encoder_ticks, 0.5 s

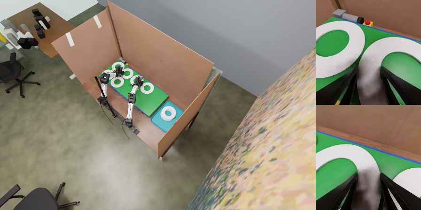R joints 34 155 132 -19 8 7, 594 113 71, 73 29 -62, 37 -93 1, 49. L joints 20 125 79 5 -4 -2, 530 461 72, 69 32 -65, 42 -91 0, 50. Camera -278 -984 2001, 34 30 -89, 66 -75 0
2431,3807,3553,1830,2136,2129,49,2280,3469,2951,2103,1998,2021,50

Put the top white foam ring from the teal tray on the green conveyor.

2430,3792,3582,1794,2134,2131,80,2280,3443,2969,2060,1997,2020,71
